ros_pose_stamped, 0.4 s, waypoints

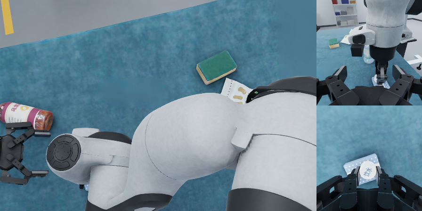R 313 127 45, 0 -3 -100, -34 -94 3, 29. L 376 214 182, -25 -91 -34, -96 27 0, 85. Camera 140 8 1010, 31 -10 -95, -31 -95 0
right_pose: {position: {x: 0.3133, y: 0.1270, z: 0.0450}, orientation: {x: 0.985, y: -0.171, z: 0.002, w: 0.016}}
right_gripper: {position: 0.0286}
left_pose: {position: {x: 0.3758, y: 0.2144, z: 0.1820}, orientation: {x: 0.494, y: -0.652, z: 0.348, w: 0.458}}
left_gripper: {position: 0.0850}

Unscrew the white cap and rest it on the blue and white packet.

right_pose: {position: {x: 0.3113, y: 0.1364, z: 0.0424}, orientation: {x: 0.984, y: -0.179, z: 0.001, w: 0.001}}
right_gripper: {position: 0.0000}
left_pose: {position: {x: 0.3786, y: 0.2136, z: 0.1863}, orientation: {x: 0.494, y: -0.656, z: 0.343, w: 0.455}}
